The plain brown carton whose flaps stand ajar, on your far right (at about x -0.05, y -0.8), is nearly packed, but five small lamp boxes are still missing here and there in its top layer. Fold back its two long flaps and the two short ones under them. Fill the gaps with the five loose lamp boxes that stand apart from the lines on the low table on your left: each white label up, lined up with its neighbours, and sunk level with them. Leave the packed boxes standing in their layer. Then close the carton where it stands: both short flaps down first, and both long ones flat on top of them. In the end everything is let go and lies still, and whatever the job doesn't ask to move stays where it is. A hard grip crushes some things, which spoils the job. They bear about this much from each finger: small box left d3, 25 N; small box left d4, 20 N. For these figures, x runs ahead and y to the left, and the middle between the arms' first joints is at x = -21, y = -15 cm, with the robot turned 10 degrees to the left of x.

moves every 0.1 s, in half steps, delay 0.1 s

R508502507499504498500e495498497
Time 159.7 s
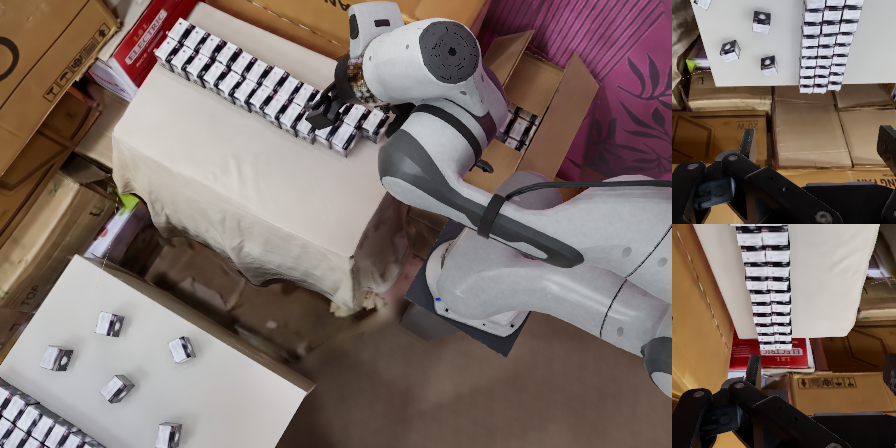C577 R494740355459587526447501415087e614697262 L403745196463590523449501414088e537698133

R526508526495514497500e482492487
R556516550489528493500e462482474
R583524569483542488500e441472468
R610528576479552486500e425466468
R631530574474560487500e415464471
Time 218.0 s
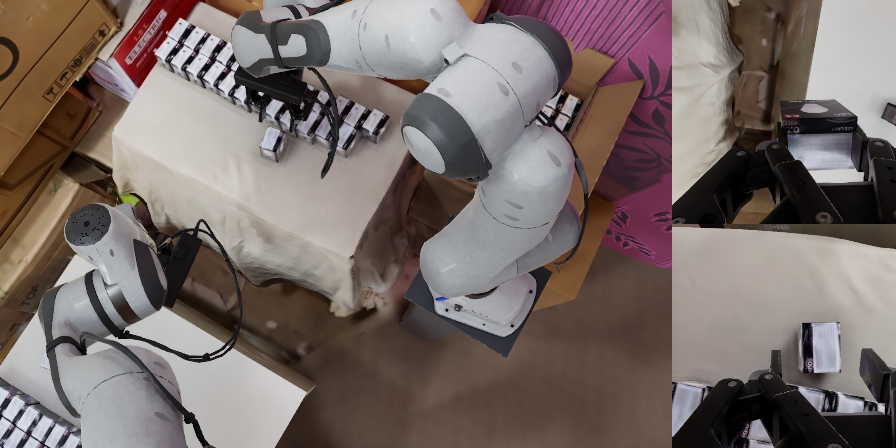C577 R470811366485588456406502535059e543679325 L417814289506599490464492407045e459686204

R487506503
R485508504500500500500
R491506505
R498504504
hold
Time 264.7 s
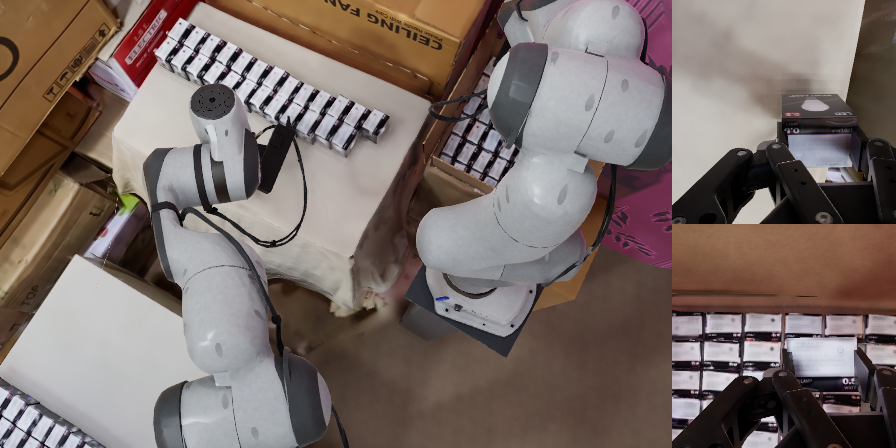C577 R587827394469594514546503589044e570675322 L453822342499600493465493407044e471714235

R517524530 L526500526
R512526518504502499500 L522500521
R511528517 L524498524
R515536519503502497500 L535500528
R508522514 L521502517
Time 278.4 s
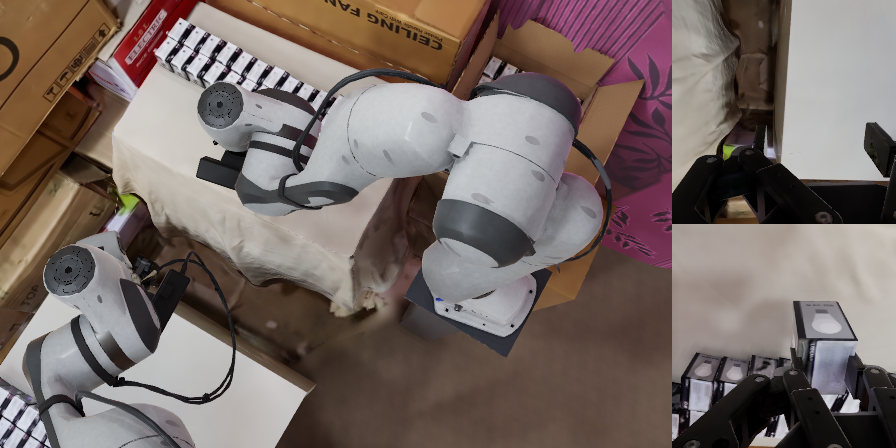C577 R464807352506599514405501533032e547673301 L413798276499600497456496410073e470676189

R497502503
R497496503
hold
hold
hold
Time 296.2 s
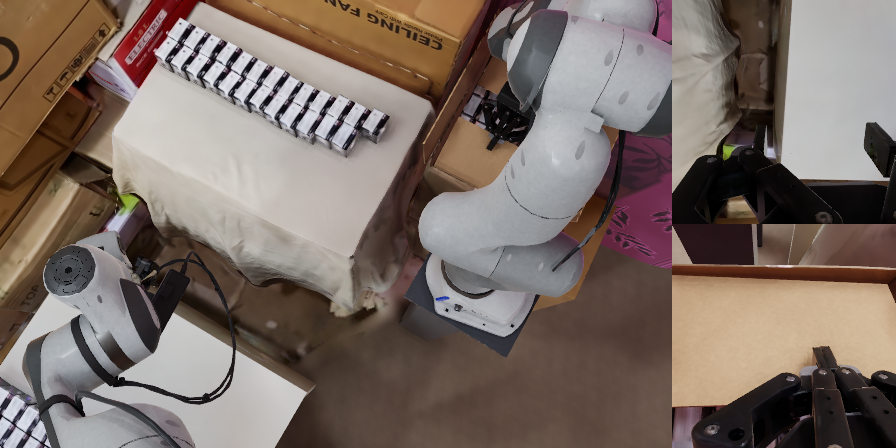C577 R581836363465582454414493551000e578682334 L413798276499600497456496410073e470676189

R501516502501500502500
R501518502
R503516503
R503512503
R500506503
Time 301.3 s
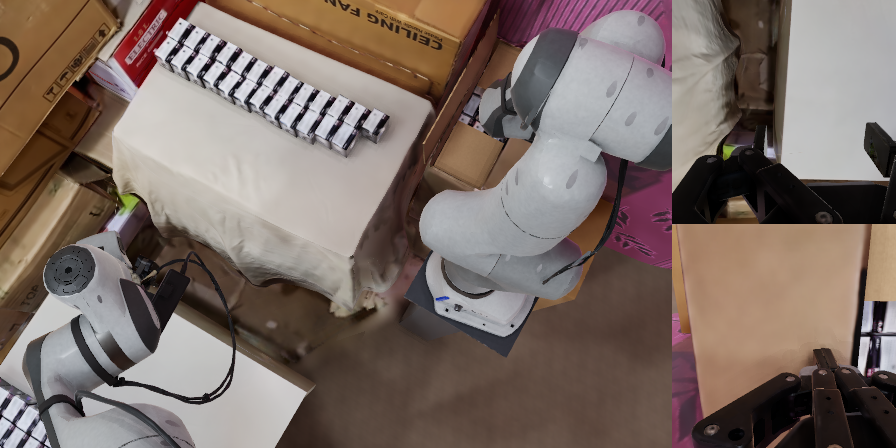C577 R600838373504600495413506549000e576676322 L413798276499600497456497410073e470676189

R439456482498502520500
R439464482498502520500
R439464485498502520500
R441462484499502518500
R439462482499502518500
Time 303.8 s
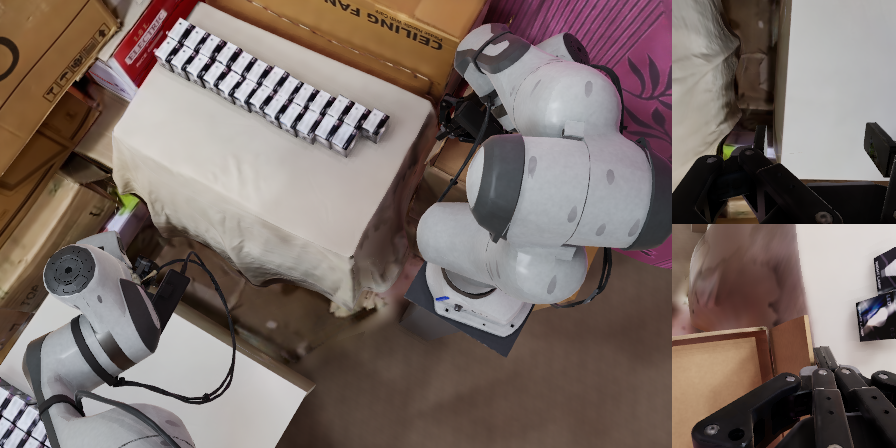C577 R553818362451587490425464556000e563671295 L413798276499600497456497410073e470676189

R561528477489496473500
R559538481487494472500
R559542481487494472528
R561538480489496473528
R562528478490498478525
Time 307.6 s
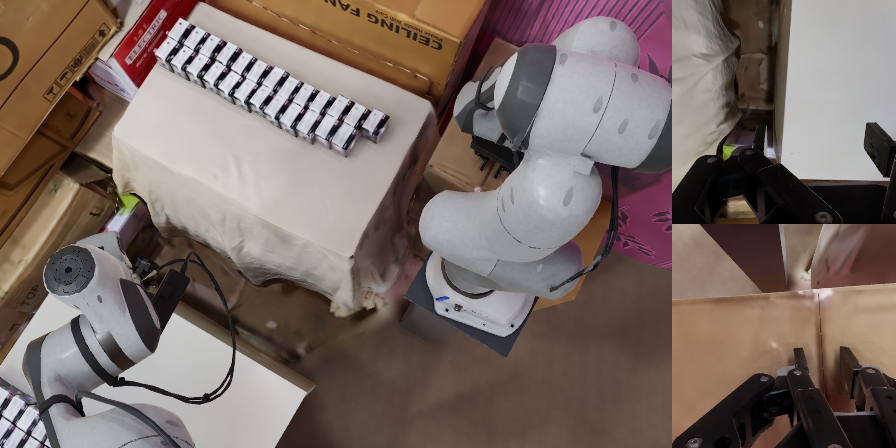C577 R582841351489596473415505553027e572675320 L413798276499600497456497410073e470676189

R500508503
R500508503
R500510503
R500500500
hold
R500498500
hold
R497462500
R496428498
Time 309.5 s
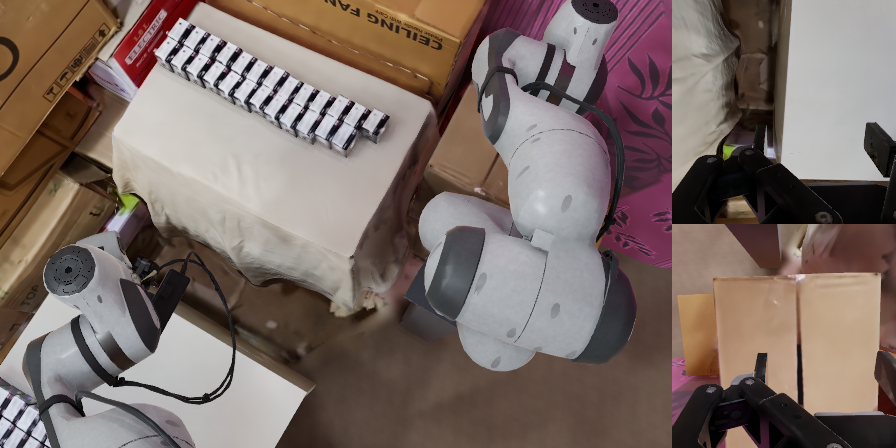C577 R584794358492599485414501550082e551677267 L413798276499600497456497410073e470676189

R502448512504498499500
R497488503
R497512500
R498504504
R497498503
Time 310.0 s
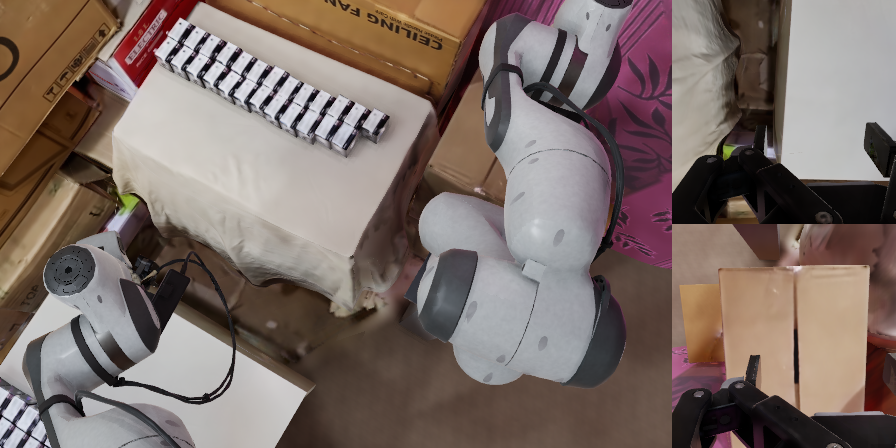C577 R585785360493599487413501550087e549679262 L413798276499600497456497410073e470676189

hold
hold
hold
hold
hold
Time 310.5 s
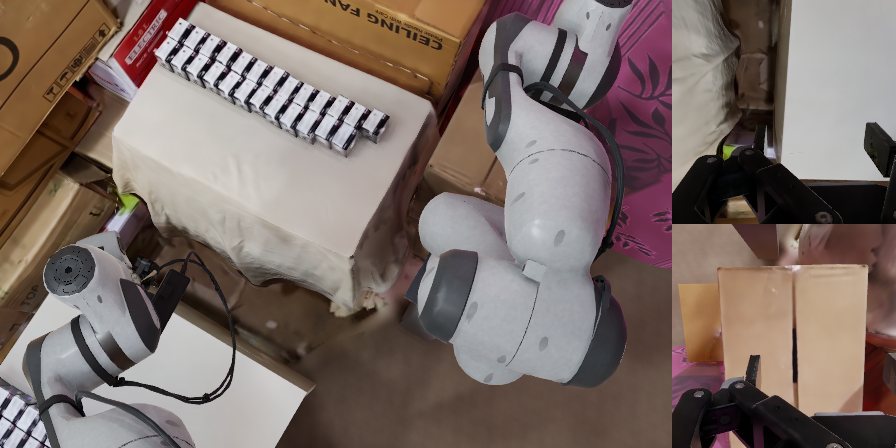C577 R585785360493599488413500549087e550679262 L413798276499600497456497410073e470676189

hold
hold
hold
hold
hold
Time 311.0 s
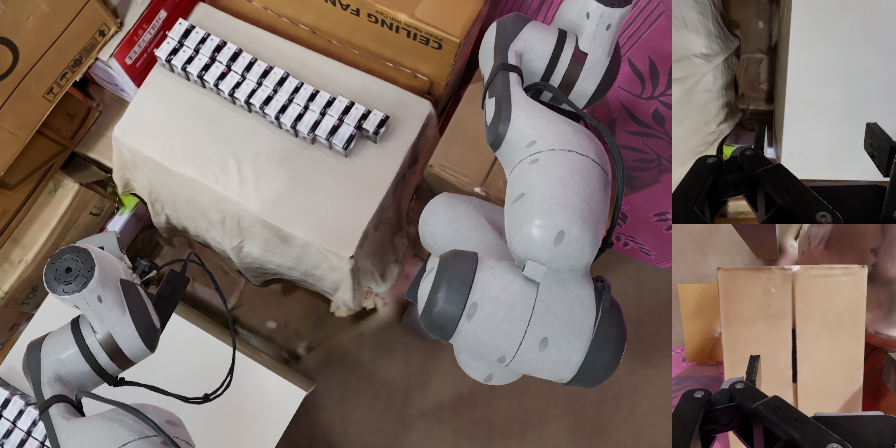C577 R584785360493599488413500549087e550679262 L413798276499600497456497410073e470676189

hold
hold
hold
hold
hold
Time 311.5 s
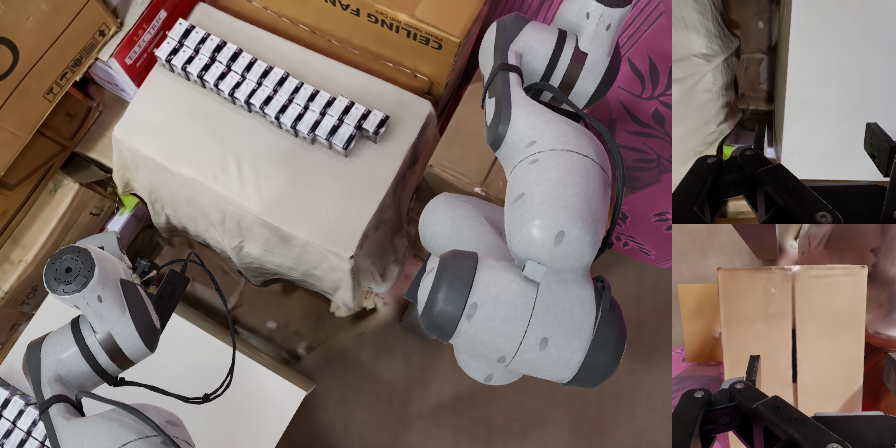C577 R584785360493599488413500549087e550679262 L413798276499600497456497410073e470676189

done
